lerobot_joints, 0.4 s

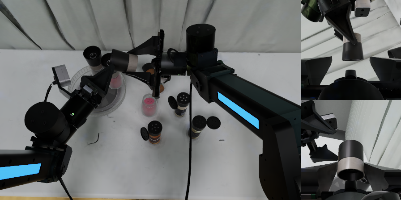R joints 17 133 92 18 -65 145, 486 68 237, 10 98 -17, 97 -6 23, 51. L joints -8 112 35 79 24 -67, 445 115 246, 85 -53 3, 24 33 -91, 79. Camera 149 1 719, 44 2 -90, 3 -100 -1
{"right_j1.pos": 17.4, "right_j2.pos": 133.3, "right_j3.pos": 92.0, "right_j4.pos": 18.1, "right_j5.pos": -64.5, "right_j6.pos": 144.9, "right_grip.pos": 60, "left_j1.pos": -8.0, "left_j2.pos": 111.7, "left_j3.pos": 35.2, "left_j4.pos": 78.6, "left_j5.pos": 23.7, "left_j6.pos": -67.0, "left_grip.pos": 94}

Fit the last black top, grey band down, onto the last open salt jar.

{"right_j1.pos": 17.4, "right_j2.pos": 133.3, "right_j3.pos": 92.0, "right_j4.pos": 18.1, "right_j5.pos": -64.5, "right_j6.pos": 144.9, "right_grip.pos": 38, "left_j1.pos": -9.5, "left_j2.pos": 115.9, "left_j3.pos": 41.3, "left_j4.pos": 77.5, "left_j5.pos": 22.9, "left_j6.pos": -68.5, "left_grip.pos": 96}
